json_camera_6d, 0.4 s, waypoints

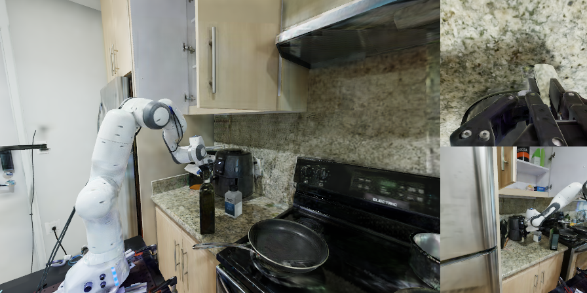R -78 259 1191, 20 93 30, -62 -12 78, 20. Camera 544, 0 -99 -14
{"arm": {"position": [-0.078, 0.259, 1.191], "rotation": [-0.760, 0.343, -0.552, -0.617, -0.116, 0.778], "gripper": 0.020}}

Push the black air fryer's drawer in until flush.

{"arm": {"position": [-0.085, 0.253, 1.188], "rotation": [-0.772, 0.347, -0.533, -0.599, -0.113, 0.793], "gripper": 0.042}}
